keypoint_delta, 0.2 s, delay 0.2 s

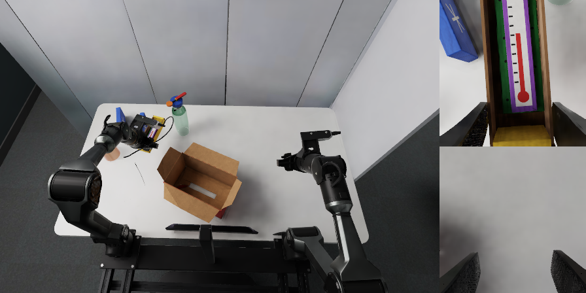R 256 715 381, -2 83 55, 100 -1 5, 59. L -304 847 524, 9 92 37, 96 2 -29, 51. Camera 978, 0 86 51, 100 0 0

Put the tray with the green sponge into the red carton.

R500500500495500500504500500 L486433469515497487543491523
